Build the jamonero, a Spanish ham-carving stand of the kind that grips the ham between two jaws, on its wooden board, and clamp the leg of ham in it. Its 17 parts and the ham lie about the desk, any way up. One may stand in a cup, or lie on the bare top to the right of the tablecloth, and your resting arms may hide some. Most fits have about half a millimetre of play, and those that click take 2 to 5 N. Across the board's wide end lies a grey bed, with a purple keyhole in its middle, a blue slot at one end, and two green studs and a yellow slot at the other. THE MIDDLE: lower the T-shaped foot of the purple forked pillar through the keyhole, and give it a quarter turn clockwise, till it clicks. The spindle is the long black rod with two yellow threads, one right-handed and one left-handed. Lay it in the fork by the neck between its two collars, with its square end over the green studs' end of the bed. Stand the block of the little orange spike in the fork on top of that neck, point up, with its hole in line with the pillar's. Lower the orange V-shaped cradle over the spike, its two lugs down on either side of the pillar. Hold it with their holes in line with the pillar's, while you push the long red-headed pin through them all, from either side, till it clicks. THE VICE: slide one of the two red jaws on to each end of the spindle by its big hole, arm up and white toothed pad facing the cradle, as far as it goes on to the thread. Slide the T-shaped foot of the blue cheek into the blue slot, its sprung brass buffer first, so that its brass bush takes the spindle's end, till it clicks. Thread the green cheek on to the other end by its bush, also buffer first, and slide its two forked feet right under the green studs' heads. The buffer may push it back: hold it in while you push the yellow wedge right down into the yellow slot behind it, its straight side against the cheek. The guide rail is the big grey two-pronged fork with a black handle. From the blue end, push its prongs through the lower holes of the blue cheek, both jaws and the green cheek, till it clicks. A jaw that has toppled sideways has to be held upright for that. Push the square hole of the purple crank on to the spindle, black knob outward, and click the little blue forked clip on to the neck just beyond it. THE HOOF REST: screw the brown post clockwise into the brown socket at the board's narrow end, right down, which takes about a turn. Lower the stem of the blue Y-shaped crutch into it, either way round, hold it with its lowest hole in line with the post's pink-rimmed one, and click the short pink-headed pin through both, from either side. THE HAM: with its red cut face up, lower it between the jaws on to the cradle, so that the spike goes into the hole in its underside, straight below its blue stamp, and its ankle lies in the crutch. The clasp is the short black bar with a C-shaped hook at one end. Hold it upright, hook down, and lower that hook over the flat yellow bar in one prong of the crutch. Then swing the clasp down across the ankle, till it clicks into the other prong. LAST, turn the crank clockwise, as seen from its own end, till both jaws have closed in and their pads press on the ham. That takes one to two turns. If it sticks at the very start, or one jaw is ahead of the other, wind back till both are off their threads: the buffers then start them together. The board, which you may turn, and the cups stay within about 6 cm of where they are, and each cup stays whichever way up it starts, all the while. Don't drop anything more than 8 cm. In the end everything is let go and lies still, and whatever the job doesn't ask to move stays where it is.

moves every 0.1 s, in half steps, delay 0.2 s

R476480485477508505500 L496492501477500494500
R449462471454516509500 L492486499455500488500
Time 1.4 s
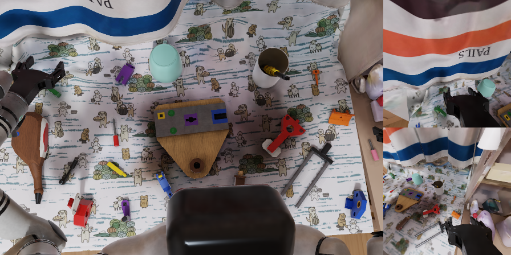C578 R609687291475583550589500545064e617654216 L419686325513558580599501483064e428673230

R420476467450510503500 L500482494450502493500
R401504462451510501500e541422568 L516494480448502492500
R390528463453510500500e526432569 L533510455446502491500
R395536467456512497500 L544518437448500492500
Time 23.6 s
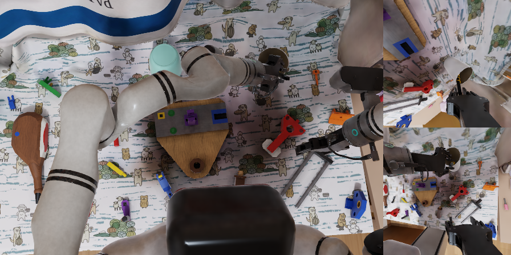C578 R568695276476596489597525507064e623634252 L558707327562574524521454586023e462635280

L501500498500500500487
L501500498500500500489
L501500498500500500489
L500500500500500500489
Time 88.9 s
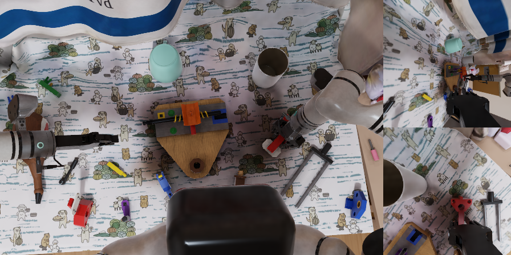C578 R561734290490599492572501431031e610645265 L455706285578561515560420508020e399650220

R501508496
R501508496
R503508499
R503508497
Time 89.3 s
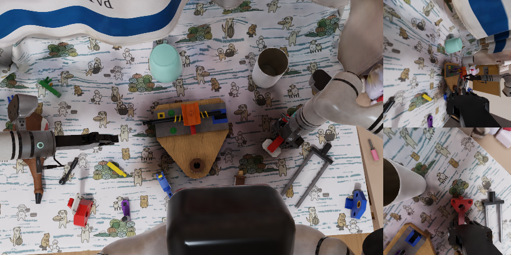C578 R561735290490599492572501431031e609645265 L455706285578561515560420508020e399650220

R503510497
R503510497
R503508497
R503504499500500500469
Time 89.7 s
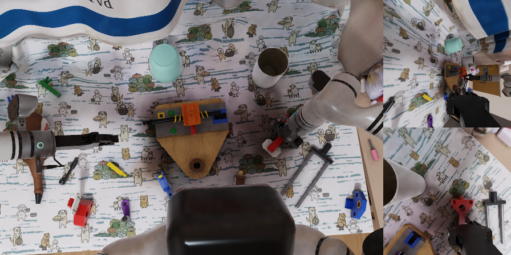C578 R561736290490599492572501431031e609646265 L455706285578561515560420508020e399650220

R503502499500500500469
R503502497500500500481
R503502497500500500481
R503502499500500500481
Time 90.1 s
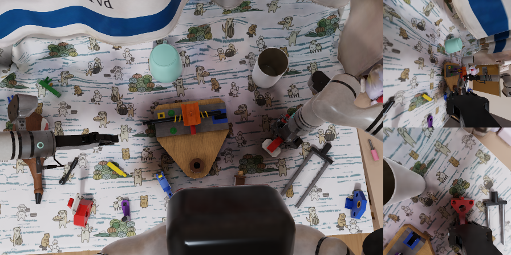C578 R560737290490599492572501431020e609646265 L455706285578561515560420508020e399650220

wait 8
R506480502500494500490
R506458506500488500490
R515468524501470498490
R521490535501454496490
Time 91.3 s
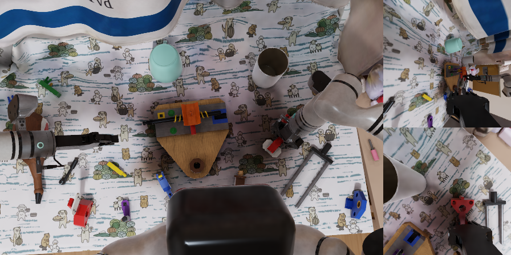C578 R561735290490599491574502433020e609645265 L455706285578561515560420508020e399650220

R524500539501450496490
R520500539501450498490
R519500541499450497490
R517500542499450497490
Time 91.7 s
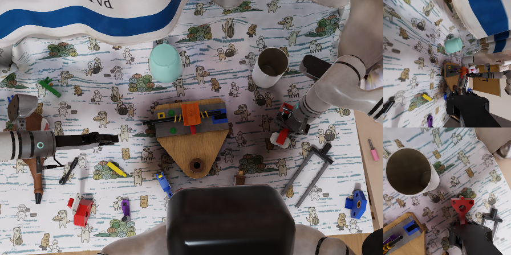C578 R564732296494599490590502457020e607641270 L455706285578561515560420508020e399650220

R515500541498450499490
R515500541498450499490
R508500524498472499490
R500500506498494499490e490508503
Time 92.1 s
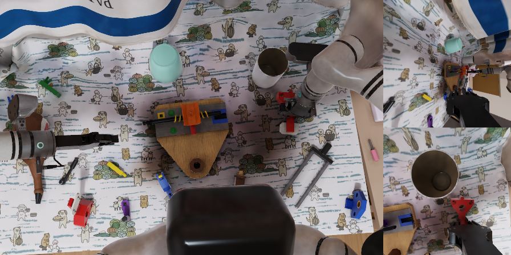C578 R568733305499599489600501495020e602639276 L455706285578561515560420508020e399650220

R501500496e497510497
R501500496
R503500497
hold
